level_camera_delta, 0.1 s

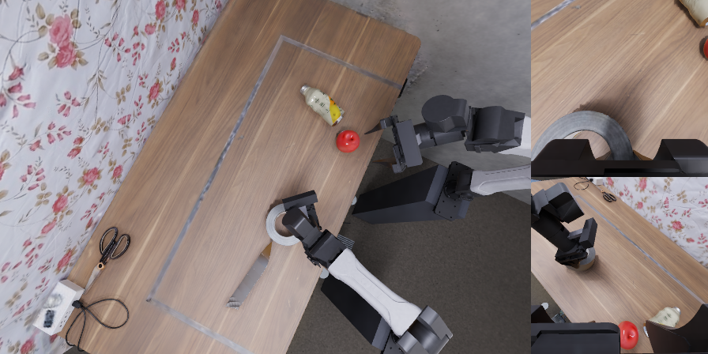R 278 724 213, -77 64 -7, -29 -25 92, 73. L 115 935 37, -10 83 54, 96 -7 28, 26. Camera 987, 0 98 18, 100 0 0

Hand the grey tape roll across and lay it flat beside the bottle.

R500500500500500500500 L494439508507501507490
